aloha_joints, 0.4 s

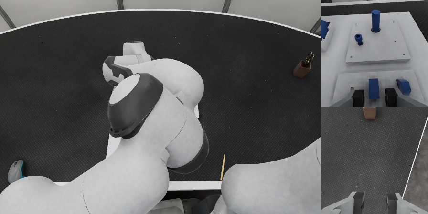R joints -27 7 -26 -126 4 133 20, 332 -679 243, 0 -1 -100, -50 -87 1, 26. L joints -73 60 56 -108 -52 99 -114, 450 48 34, -52 8 -85, 16 99 -1, 24. Camera -11 13 809, 51 -8 -86, -14 -99 0
[-1.279, 1.044, 0.985, -1.892, -0.913, 1.721, -1.985, 0.31, -0.467, 0.121, -0.450, -2.204, 0.068, 2.314, 0.343, 0.33]

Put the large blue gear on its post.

[-1.358, 0.970, 1.060, -1.970, -0.823, 1.763, -1.878, 0.31, -0.422, 0.080, -0.421, -2.288, 0.043, 2.363, 0.433, 0.33]
